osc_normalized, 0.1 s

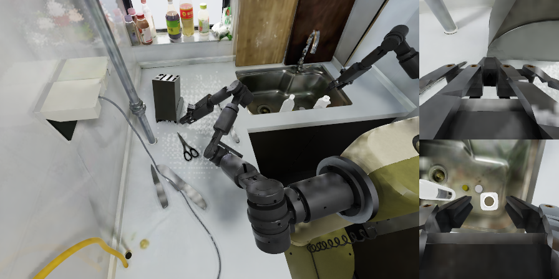R 559 -364 246, 30 0 -95, -1 -100 -1, 58. L 584 502 231, 26 65 -71, 93 -37 1, 0. Camera -79 558 1008, 54 -16 -82, -28 -96 0

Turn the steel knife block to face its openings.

[0.000, 0.000, 0.000, 0.000, 0.000, 0.000, -0.51, 0.013, 0.046, -0.006, -0.001, -0.002, -0.028, 1.00]
